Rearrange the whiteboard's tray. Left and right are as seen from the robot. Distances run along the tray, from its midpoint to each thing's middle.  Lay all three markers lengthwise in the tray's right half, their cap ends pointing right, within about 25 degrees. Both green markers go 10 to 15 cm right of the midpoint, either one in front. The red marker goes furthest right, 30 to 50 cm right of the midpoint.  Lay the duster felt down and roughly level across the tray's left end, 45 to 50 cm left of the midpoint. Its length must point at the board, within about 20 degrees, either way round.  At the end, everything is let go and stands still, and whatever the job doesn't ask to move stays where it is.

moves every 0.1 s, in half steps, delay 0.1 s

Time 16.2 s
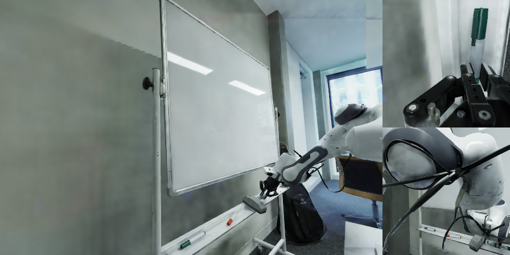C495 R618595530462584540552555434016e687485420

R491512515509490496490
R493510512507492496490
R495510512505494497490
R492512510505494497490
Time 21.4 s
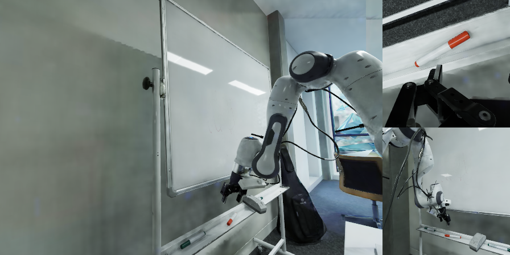C495 R547577460474593526409485461088e617436394

R453502413485558512500
R453506413485558514500
R454508415486556518500
R454512417488556519500
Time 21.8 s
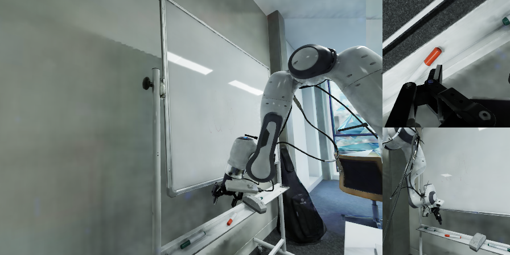C495 R536576450473592528404475488088e607436385

R453520419489554521500
R451528420489554521500
R449536422491552523500
R453540427492550525500
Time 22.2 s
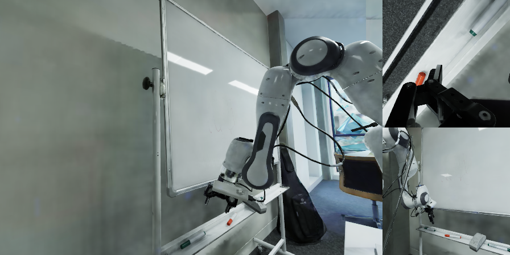C495 R525575439468589532408462514088e598437374

R472538447494536516500
R480538455496532516500
R483534467495530514500
R482532469495528514500
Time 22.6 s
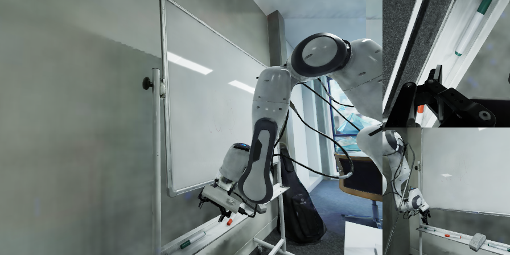C495 R517577431464585538418452530088e590441364

R481534468495524512500
R484534471495522512500
R490532478494520510500
R493532481494518508500
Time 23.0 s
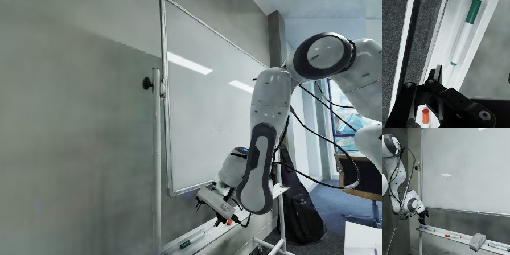C495 R513578427460582542426445539088e585444359

R496530483493518506500
R496530483493516506500
R495530481493516506500
R497530480493514506500
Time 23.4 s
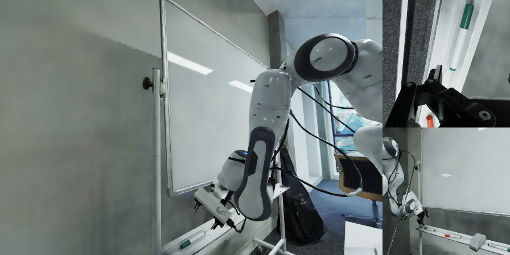C495 R511579426459580544432441544088e583447357

R502530483492510502500
R505528486494508500500
R508528490493506498500
R510526489493504498500
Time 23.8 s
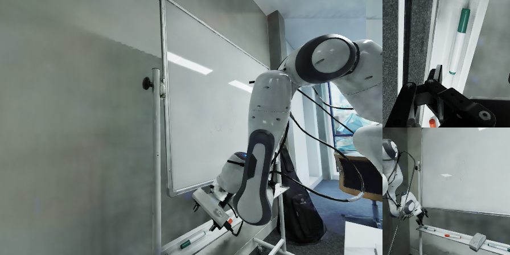C495 R509579425458579545436439547088e582448355

R510526489493504498500
R512526489493504498500
R510524489493502498500
R508518490495500497500
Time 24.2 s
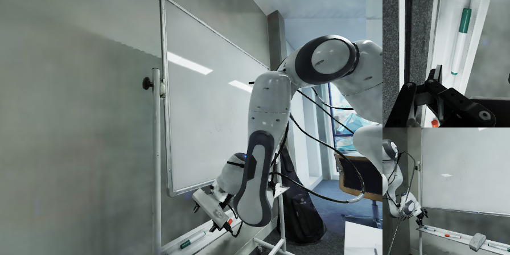C495 R510581424459579545437439548088e581449355

R505512495
R501504498
hold
hold
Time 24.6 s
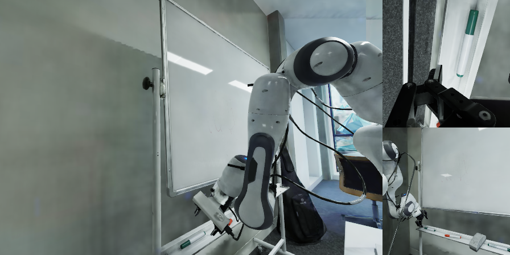C495 R511583424460580544436441549088e580449355

hold
hold
R500496498
hold
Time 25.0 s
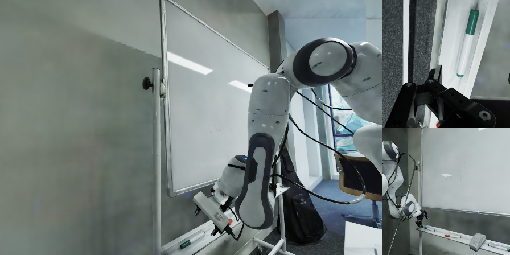C495 R511583424460580544436441549088e580450356

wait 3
R493518504502506508460
R486538510504514517460
R474564521506518523460
R469580533511518526460
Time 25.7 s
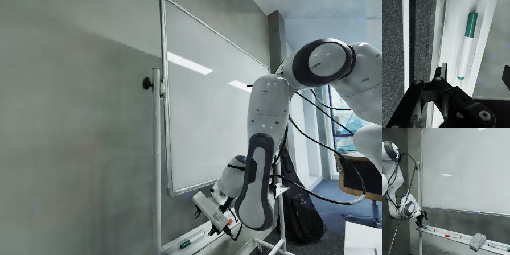C495 R510584423458579544439440552070e579451356

R468586537512516524460
R467578539511512518465
R466562535512504514475
R464542530511500510484e461586475
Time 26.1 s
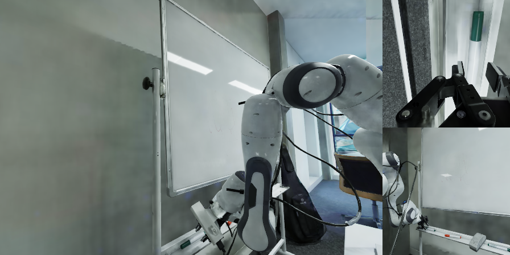C495 R507595427456576548449435556032e572463355

R469530526510498508494
R476524520510496508500
R483518513508496506500
R486512510508496506500
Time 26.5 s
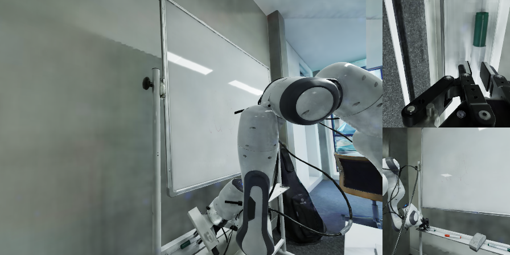C495 R504599430456574550451433556021e568470354

R486508510507496504500
R485504512507496504500
R483504513507496504500
R481504515507496504500
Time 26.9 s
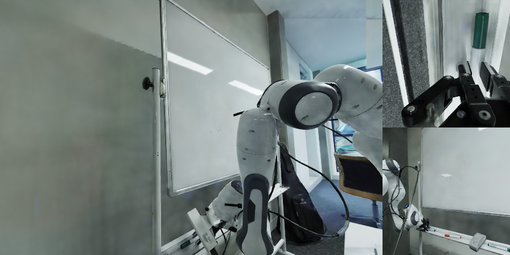C495 R503600431455574550452433556021e567472354

R482506517507496502500
R487508514507498502500
R491508513505498503500
R494510510
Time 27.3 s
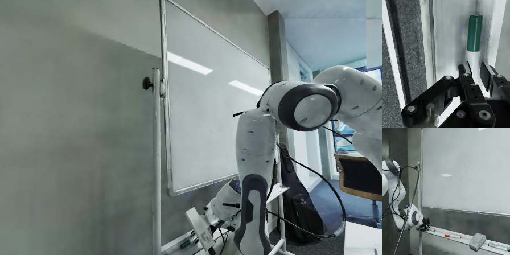C495 R501599432454573551452432555021e567473354

R496510507
R496508507
R496508507
R496506507
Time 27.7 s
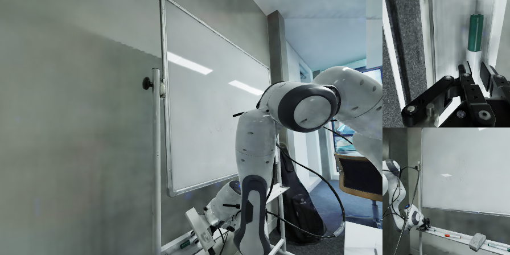C495 R501600432454573551452432555021e567474354

R495504505
R495502505
R495502505
R495502505
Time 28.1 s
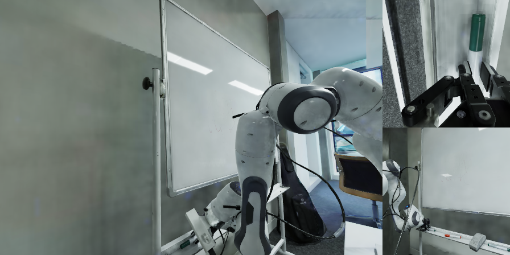C495 R501600432454573551452431554020e567474354

R495502505
R495502505
R495502505
R495502505
R495502505
R495502505
R495502505502498501480
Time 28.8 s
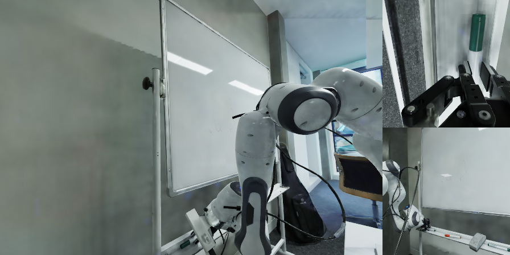C495 R501600432453572551452431554020e566475354

R495502505502498501480
R495502503502500501482
R497502503502500500483
R505494495497500497483
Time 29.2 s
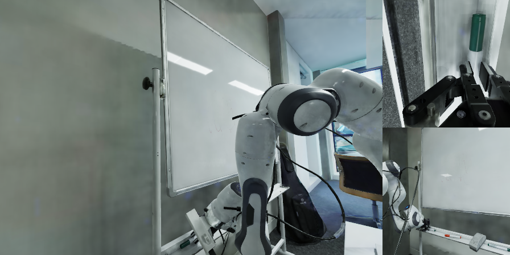C495 R501600433453572551452431554017e566475354

R513486484494500493490
R517486479486500487490
R523484476481500482490
R526484471476500477490
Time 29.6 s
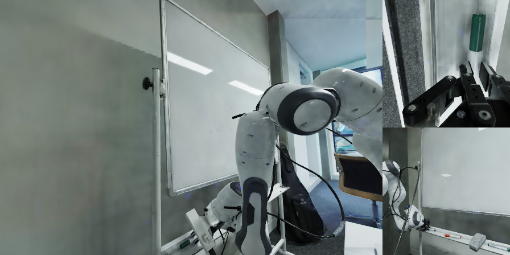C495 R501600432454573550451432554017e567474355

R529484468468502473490
R532484465463502468490
R530484464458500465490
R525486467458498463490
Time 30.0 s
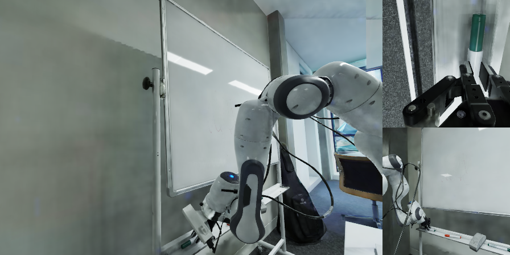C495 R502600432464583541444445562017e571465362

R521488468460496465490
R515490471463494466490
R511490470473494476490
R507492469482492486490
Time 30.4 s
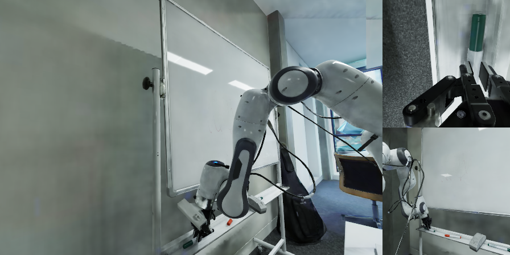C495 R504600432478594526439466572017e579457375

R506492467490492492490
R506492466492492494490
R508492467494492493490
R508492467494492493490
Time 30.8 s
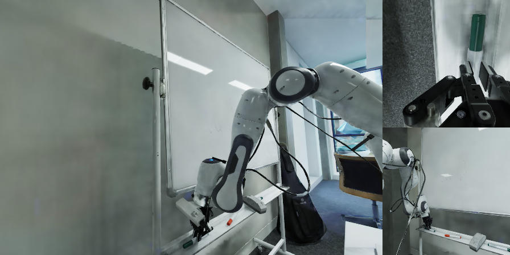C495 R504600432481596522438471573017e581456379

R510492473495494495490
R510492481
R510492491
R510492499
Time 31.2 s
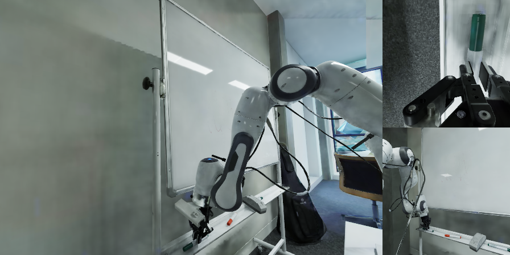C495 R504600428483597519435474571017e581455378

R507494502
R503494503
hold
hold
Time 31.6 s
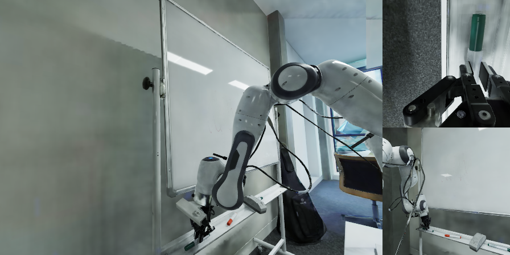C495 R506599428483597519435475571017e582454378

hold
R496502501
R496502499
R496502499
